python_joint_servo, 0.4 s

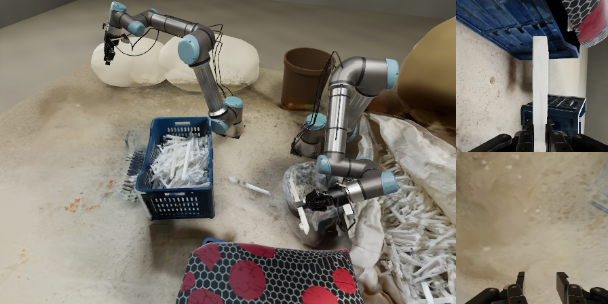R joints -8 -70 66 -107 -69 -55, 122 -984 392, 31 -38 -87, 65 76 -10, 42. L joints 100 -74 110 -146 -150 -202, 585 247 248, 32 -82 -47, 17 -44 88, 16. Camera 1148 168 1066, -64 -25 -72, -36 93 0
right.servo_j([-0.148, -1.219, 1.154, -1.867, -1.202, -0.966])
right.gripper.move(0.042)
left.servo_j([1.749, -1.283, 1.913, -2.542, -2.621, -3.530])
left.gripper.move(0.016)

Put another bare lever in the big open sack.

left.servo_j([1.801, -1.382, 1.746, -2.114, -2.194, -3.371])
left.gripper.move(0.000)
